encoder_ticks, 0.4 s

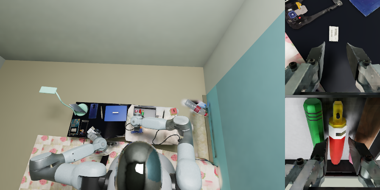R joints 1 82 -77 75 -54 -2 -63, 486 49 22, 41 -2 -91, 4 100 0, 29. L joints 47 -19 40 -112 -105 -40 -61, 314 448 68, 45 47 -76, 79 -61 9, 31. Camera 73 -12 1376, 43 3 -90, 5 -100 -1
2060,2981,1176,2897,1429,2030,1337,29,2579,1832,2504,773,855,1595,1352,31

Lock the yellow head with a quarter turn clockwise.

2061,2984,1176,2897,1432,2030,1335,29,2579,1832,2504,773,855,1595,1352,32
